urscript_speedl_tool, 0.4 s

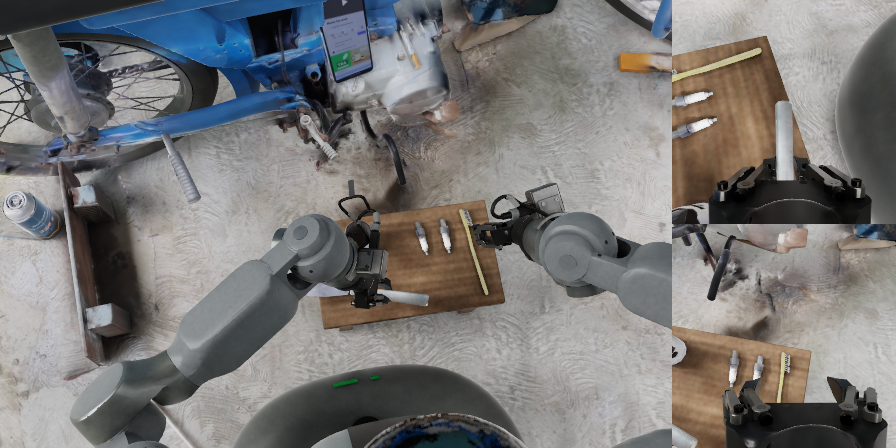R 270 1166 342, -15 90 40, 94 0 34, 74. L 93 1258 232, 42 91 -5, -14 0 -99, 18. Camera 1483, 0 96 28, 100 0 0

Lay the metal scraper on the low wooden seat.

speedl(in_tool([0.000, 0.000, 0.000, 0.00, 0.00, 0.00]), a=5) # right
rq_move(58) # right
speedl(in_tool([0.032, -0.037, 0.087, 0.00, 0.00, 0.00]), a=5) # left
rq_move(255) # left
